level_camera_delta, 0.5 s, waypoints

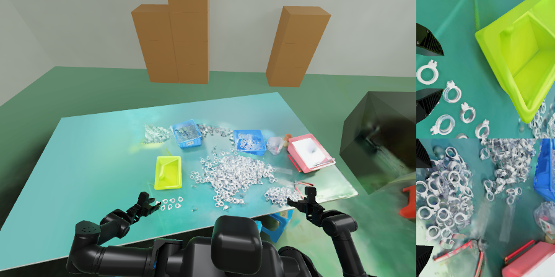R 543 1069 432, -2 74 67, 100 0 2, 94. L -351 1162 444, 35 71 61, 86 1 -51, 45. Camera 1196, 0 75 66, 100 0 0

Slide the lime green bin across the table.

R500500500500500500500 L525429536515563521505
